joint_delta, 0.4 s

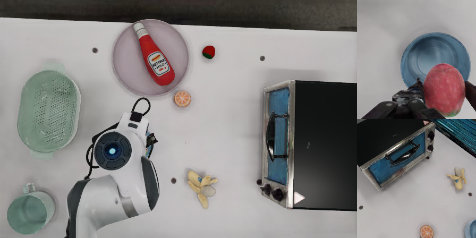R joints 9 8 7 -143 -3 147 -12, 440 124 119, -1 -2 -100, 51 -86 1, 48. Camera 499 29 1055, 4 -3 -100, 2 -100 3

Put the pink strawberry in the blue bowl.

R508525498513511517500461
